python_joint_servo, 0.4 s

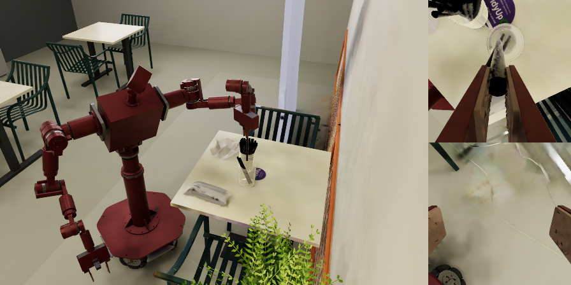R joints 119 -75 -86 -76 19 53 -8, 473 -413 -216, 42 0 -91, -1 -100 -1, 74. L joints -42 50 -20 -90 -99 124 -146, 546 460 341, -2 10 -99, 100 5 -1, 8. Base. Head 44 49. Camera 1604 -523 1266, -67 49 -56, 59 81 0
right.servo_j([2.073, -1.312, -1.508, -1.320, 0.332, 0.923, -0.141])
right.gripper.move(0.074)
left.servo_j([-0.741, 0.875, -0.349, -1.564, -1.723, 2.159, -2.550])
left.gripper.move(0.008)
base.move(0.000, 0.000, 0.000)
head.move(0.773, 0.850)

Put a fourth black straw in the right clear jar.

left.servo_j([-0.729, 0.889, -0.421, -1.772, -1.706, 2.123, -2.561])
left.gripper.move(0.003)
head.move(0.771, 0.849)
